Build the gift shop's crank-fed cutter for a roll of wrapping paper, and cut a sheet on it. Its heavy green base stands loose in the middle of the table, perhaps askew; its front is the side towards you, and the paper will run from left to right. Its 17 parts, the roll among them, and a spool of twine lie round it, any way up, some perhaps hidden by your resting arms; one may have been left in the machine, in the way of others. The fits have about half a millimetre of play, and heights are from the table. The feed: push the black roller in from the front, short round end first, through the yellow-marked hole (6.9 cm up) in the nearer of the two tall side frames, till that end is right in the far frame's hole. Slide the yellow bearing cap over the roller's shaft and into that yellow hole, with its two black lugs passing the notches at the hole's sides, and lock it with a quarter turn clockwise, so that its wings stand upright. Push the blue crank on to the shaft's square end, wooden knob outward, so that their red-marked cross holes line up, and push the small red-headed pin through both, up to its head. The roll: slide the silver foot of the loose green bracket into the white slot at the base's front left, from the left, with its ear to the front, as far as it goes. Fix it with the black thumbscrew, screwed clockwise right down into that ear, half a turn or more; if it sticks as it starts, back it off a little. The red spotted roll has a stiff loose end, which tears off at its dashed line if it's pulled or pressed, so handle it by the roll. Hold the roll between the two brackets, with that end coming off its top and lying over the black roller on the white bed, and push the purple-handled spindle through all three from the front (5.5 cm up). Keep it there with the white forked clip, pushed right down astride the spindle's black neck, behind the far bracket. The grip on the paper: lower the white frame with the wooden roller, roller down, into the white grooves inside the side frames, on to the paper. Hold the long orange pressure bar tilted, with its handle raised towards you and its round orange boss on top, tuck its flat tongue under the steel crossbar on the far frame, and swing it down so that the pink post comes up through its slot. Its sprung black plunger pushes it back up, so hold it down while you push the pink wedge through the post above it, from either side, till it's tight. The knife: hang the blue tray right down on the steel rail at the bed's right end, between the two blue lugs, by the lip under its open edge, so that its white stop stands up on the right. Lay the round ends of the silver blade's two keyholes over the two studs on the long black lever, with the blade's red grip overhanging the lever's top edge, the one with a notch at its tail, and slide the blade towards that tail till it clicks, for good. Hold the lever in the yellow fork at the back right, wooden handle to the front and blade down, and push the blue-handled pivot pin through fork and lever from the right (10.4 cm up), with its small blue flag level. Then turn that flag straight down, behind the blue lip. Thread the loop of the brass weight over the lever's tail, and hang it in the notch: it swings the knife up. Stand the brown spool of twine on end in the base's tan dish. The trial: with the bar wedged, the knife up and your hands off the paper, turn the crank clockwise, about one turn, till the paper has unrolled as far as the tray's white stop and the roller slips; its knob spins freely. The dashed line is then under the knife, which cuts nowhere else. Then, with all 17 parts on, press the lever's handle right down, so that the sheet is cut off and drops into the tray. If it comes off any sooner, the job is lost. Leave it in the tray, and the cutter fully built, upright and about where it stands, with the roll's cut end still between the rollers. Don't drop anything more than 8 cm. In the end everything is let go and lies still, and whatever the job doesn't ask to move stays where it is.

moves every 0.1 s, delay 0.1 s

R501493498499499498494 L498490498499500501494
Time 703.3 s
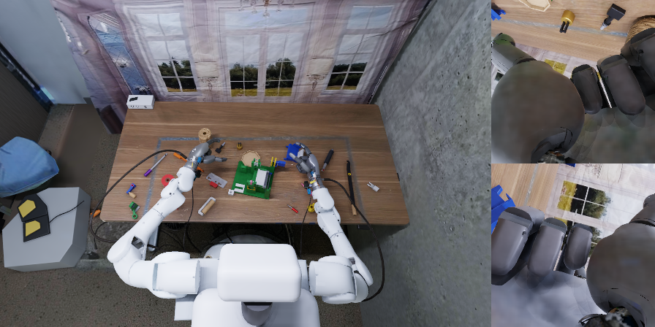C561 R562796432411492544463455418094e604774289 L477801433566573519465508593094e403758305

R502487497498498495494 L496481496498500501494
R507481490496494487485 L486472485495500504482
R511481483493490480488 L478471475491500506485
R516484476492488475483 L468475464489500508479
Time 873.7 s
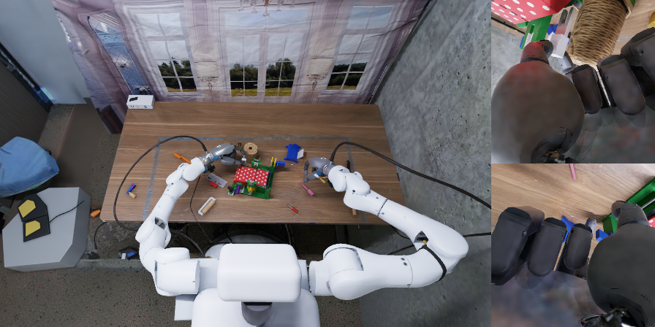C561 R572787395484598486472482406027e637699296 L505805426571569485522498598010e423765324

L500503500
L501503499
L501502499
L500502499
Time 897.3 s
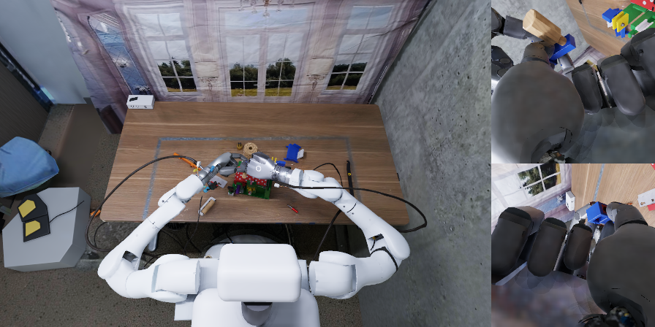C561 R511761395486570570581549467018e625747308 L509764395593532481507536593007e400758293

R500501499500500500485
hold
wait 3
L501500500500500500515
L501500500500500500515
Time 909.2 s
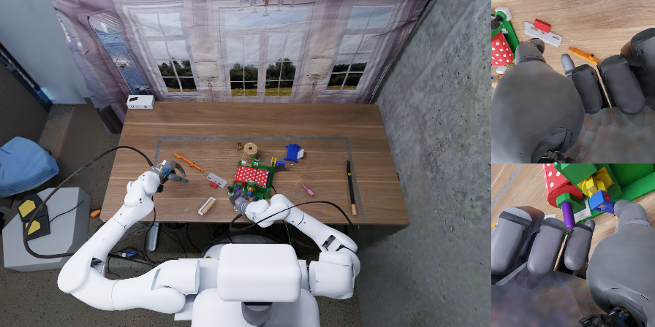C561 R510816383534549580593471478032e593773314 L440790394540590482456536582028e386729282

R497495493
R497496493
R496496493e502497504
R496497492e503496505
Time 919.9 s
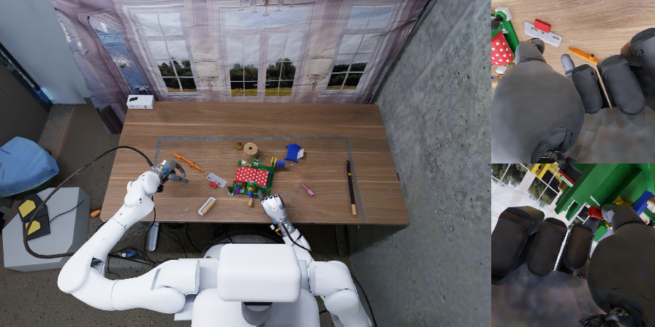C561 R524813385482555582513584446008e594776255 L440790394540590482456536582028e386729282

R499502500
R497499500
R497499500
R497499500
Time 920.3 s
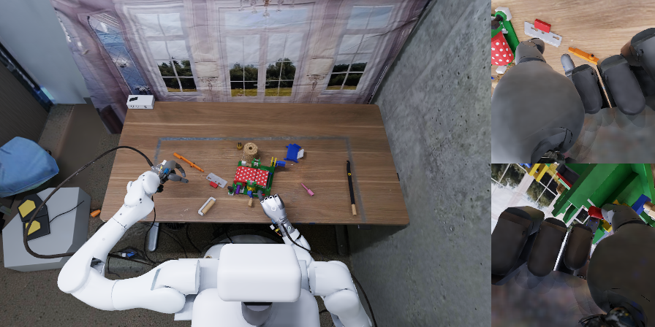C561 R524814385483556581514583445008e594776255 L440790394540590482456536582028e386729282

R497500501
R497500501
hold
R500500499
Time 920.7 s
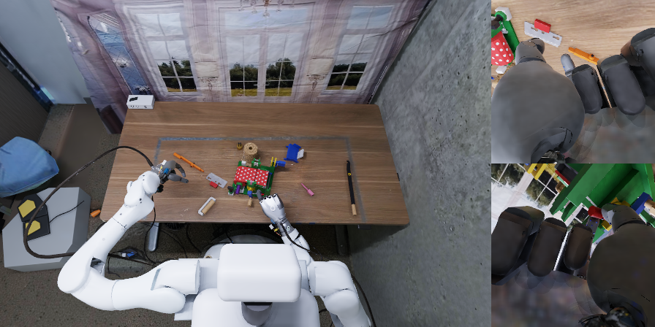C561 R523814385483556581514583446008e593776255 L440790394540590482456536582028e386729282

R498501500
R496502500
R494502501
R493502501
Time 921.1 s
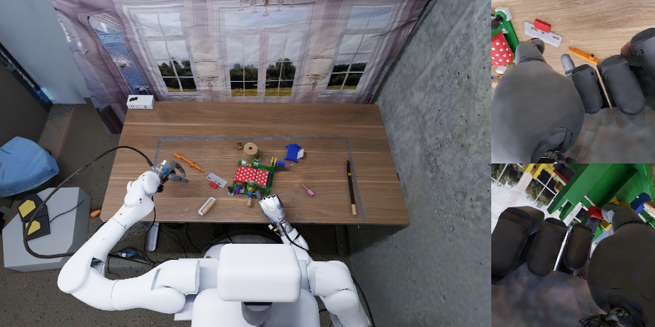C561 R522814385483556581514583446008e593777255 L440790394540590482456536582028e386729282

R495501501
R500500500
R500500500
hold
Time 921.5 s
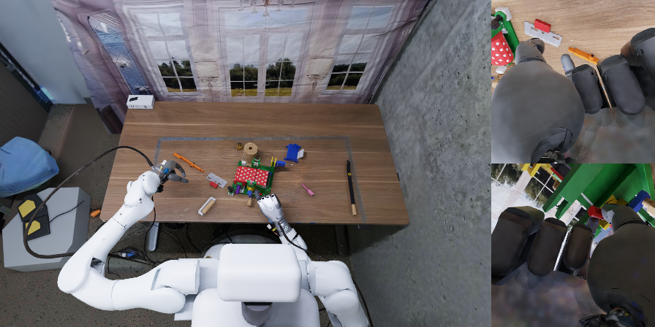C561 R521815386483556581514583446008e592777256 L440790394540590482456536582028e386729282

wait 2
R500501500500500502495
R499502500501500504495
R499502500501500505495
R499502500501500506495
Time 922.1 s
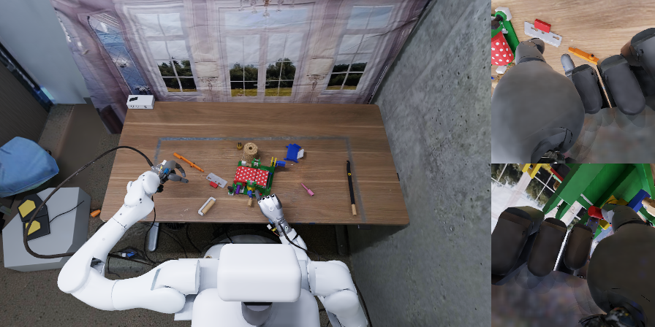C561 R521815386481555582511584447008e591778256 L440790394540590482456536582028e386729282

R498502500501499504495
R496502501
R496501501
R496501500
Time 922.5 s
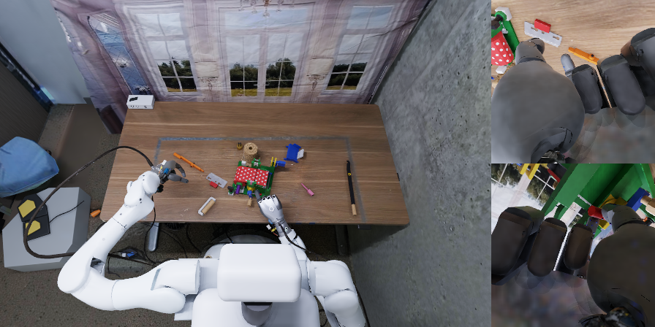C561 R520815386478553582508585447008e590779257 L440790394540590482456536582028e386729282

R495501501
R494501501
R494501501
R494501501
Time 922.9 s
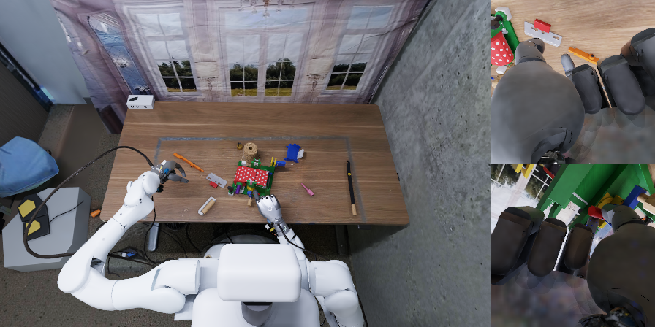C561 R518816386478553582508585447008e589779258 L440790394540590482456536582028e386729282

R494501501
R495501501
R497501500
hold
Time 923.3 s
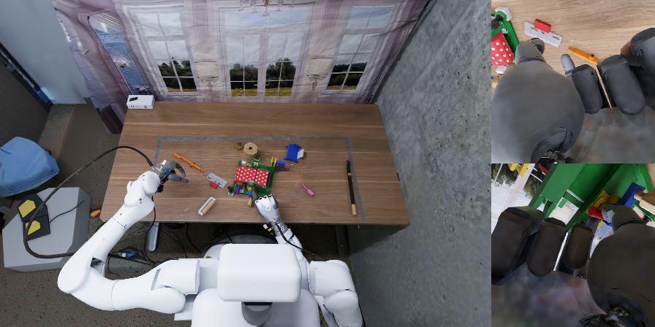C561 R517816387478553582508585447008e587780259 L440790394540590482456536582028e386729282

R500500500
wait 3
R500500500500500500518
R500500500500500500518
R500500500500500500512
hold
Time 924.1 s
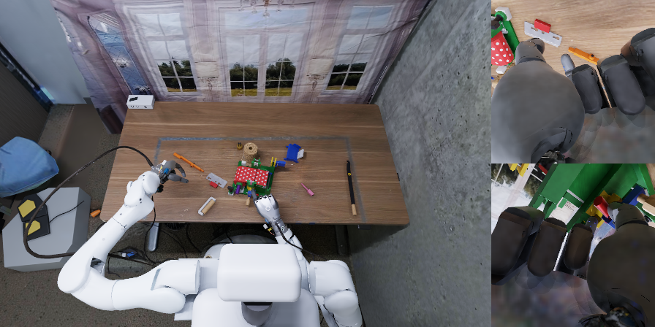C561 R517816387478553582508585448020e587780259 L440790394540590482456536582028e386729282

hold
hold
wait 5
R498497493 L500506491503496499506
R497494487 L500511482505492498506
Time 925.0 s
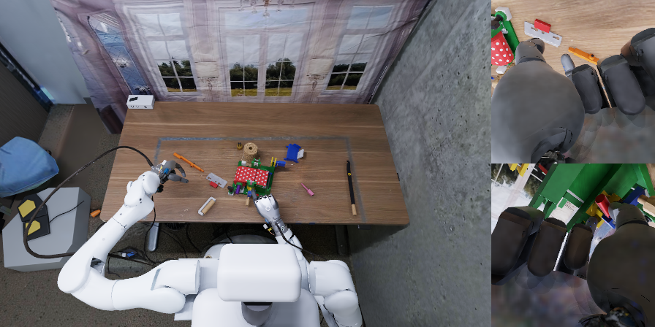C561 R517816386478553582508585447021e588779257 L439790394541590485454534582030e387733277

R495481472497498500500 L504526463507486496509
R494471462493497499500 L506533452510482496507
R501451474482492498500 L512544443508481495509
R508438492473487496500 L515548443508483495507
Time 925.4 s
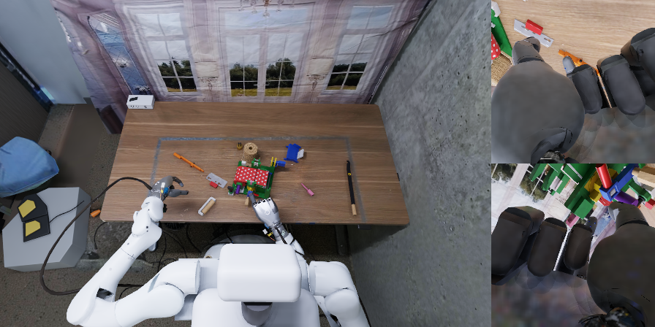C561 R515809377476561575510579439021e594774252 L438799381545589506439526575039e393743260

R517421515474486495506 L519550453507485495505
R512446515487491496506 L516534471502492496500
R514448524489492496500 L516533478502493497500
R508470513488493498500 L507519489503495499500
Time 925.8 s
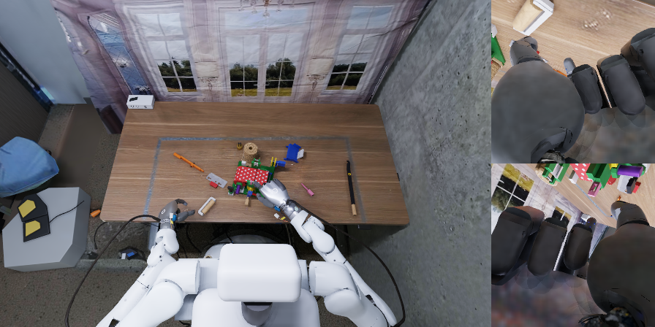C561 R519788379469584545524553419026e611767261 L443813368546585523427522565044e405749240

R515449530489492497500 L513526488499498497500
R510467519489494497500 L506512498
R518448536487493496500 L508516499500499499500
R517447535477489496500 L505510500
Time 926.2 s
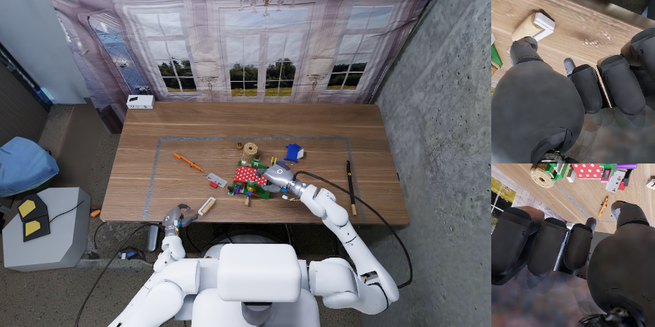C561 R523776385468592522534533412026e617764282 L446820365547584526425522562044e409752237

R523434550477488495500 L504507499
R517445541482490496500
R512455533486492497500e496457569
R504472520494496499500e499472535
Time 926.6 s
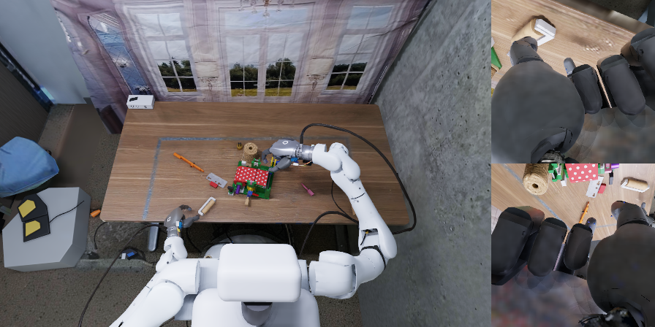C561 R529759396471595488548504412026e619753313 L447822365547584526425523562044e410753238

R502491508
hold
hold
hold
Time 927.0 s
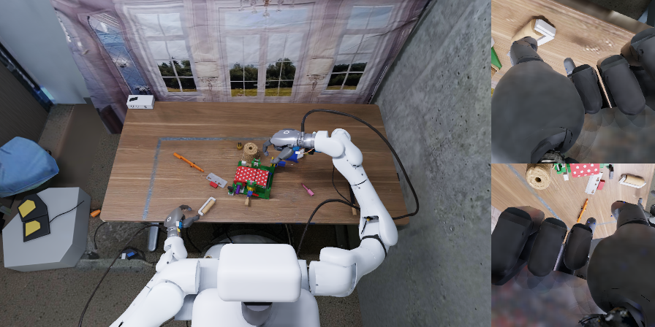C561 R530754400472595485550501413026e618747321 L447822365547584526425523562044e410754238

hold
L504505502500498501500
L508510504
L512514504499498500500
L509514504
L508512503
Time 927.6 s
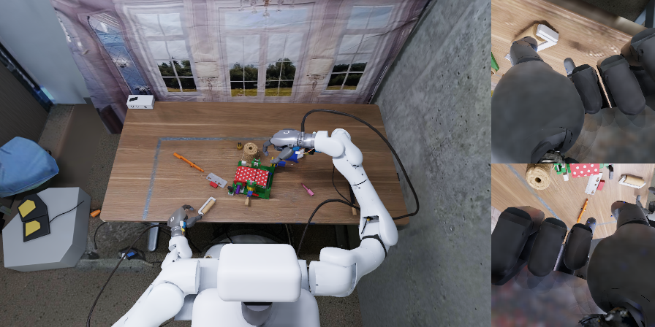C561 R530754400472595485550501413026e618747321 L449826366546585528423522560044e412757240

L505510502
L504508502500499500500
L504507502
L504507501
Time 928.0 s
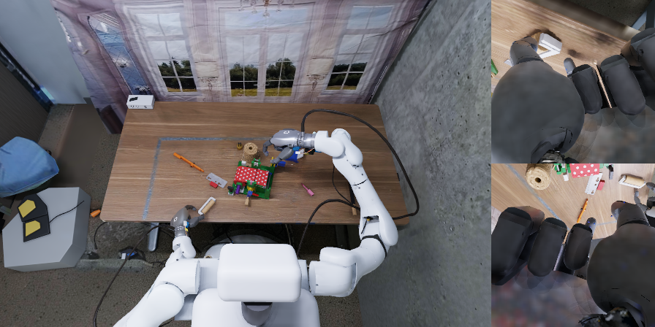C561 R530754400472595485550501413026e618747321 L451829367545584528422522559044e413760242

L503508501
L503506502
L502503501500500500460
L501501500500500500460
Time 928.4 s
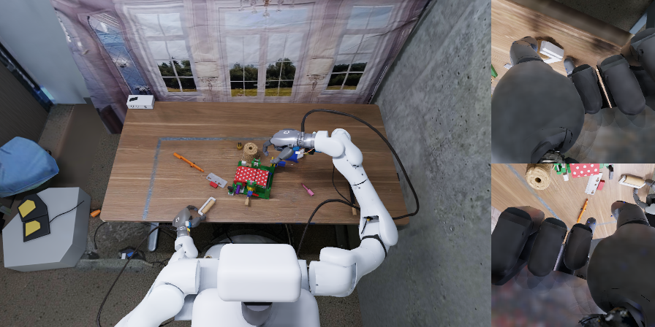C561 R530754400472595485550501413026e618747321 L453832368545585528422522559035e415762243

L500501500500500500476
L500500500500500500476
L500500500500500500476
hold
